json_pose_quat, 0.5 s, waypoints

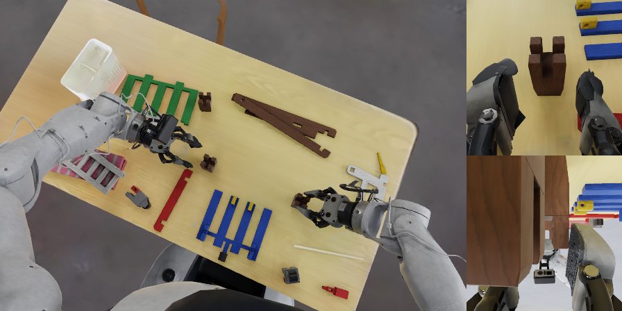R 352 -95 71, 0 71 -70, -100 0 -1, 36. L 353 219 73, 1 -97 -25, -100 0 -3, 46. Camera 204 42 920, 22 9 -97, 39 -92 0
{"right": {"position": [0.352, -0.095, 0.071], "rotation": [0.277, -0.654, 0.650, 0.272], "gripper": 0.036}, "left": {"position": [0.353, 0.219, 0.073], "rotation": [0.425, 0.553, -0.565, 0.441], "gripper": 0.046}}

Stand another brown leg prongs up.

{"right": {"position": [0.353, -0.097, 0.071], "rotation": [0.276, -0.656, 0.648, 0.272], "gripper": 0.052}, "left": {"position": [0.353, 0.220, 0.073], "rotation": [0.424, 0.553, -0.565, 0.441], "gripper": 0.047}}
